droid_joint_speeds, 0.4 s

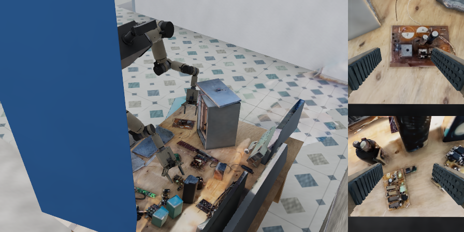R joints 4 92 140 42 20 -42 -45, 579 -237 73, 60 -7 -80, -32 -94 -15, 74. L joints 35 80 -75 -91 -37 79 55, 300 342 67, 18 -49 -85, -94 -34 -1, 75. Camera 1230 -1235 1304, -46 68 -56, 83 56 0

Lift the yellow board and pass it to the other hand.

[-0.02, 0.00, 0.03, 0.00, 0.51, -0.35, 0.01, 0.02, 0.00, 0.00, 0.00, 0.00, 0.00, 0.00, 0.00, 0.00]
